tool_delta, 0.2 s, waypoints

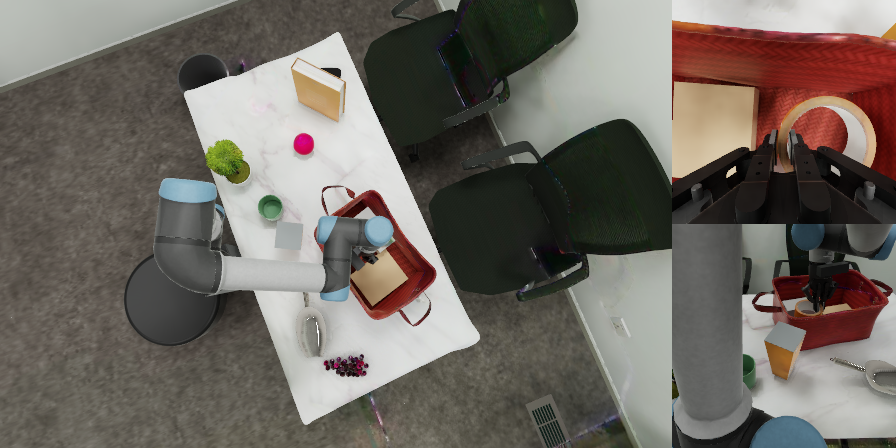R 70 1382 62, -15 98 -14, -67 1 75, 12. Camera 1508, 0 99 11, 100 0 0

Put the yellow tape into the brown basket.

R485504574500500500489
